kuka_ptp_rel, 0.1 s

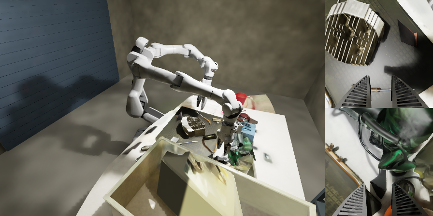R joints 24 -34 -125 -35 53 -52 62, 463 -444 77, 4 2 -100, 50 -87 0, 54. L joints -19 27 94 -91 -12 9 -78, 322 -41 135, -11 -19 -98, -60 80 -8, 45. Base. Camera 210 -1215 900, -14 81 -56, 98 17 0

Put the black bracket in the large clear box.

R: GRIP(54.6)
L: PTP_REL {A1 -1.94, A2 -1.58, A3 2.60, A4 1.61, A5 -2.08, A6 -1.76, A7 0.80}
L: GRIP(46.4)
